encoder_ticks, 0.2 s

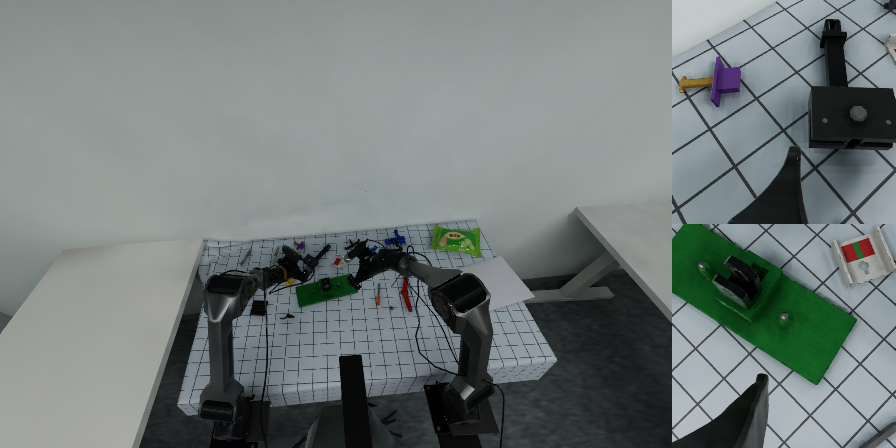R joints 25 112 -68 25 26 -40, 392 -77 138, 33 34 -88, 69 -72 -2, 100. L joints -8 129 -66 57 -29 -32, 489 139 56, 59 -50 -63, -65 -76 0, 74. Camera -113 7 984, 66 -1 -75, -5 -100 -3
2336,3322,1270,2331,2349,1593,100,1959,3519,1300,2693,1718,1678,74

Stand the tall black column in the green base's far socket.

2336,3322,1270,2331,2349,1593,100,1964,3523,1291,2703,1705,1671,74
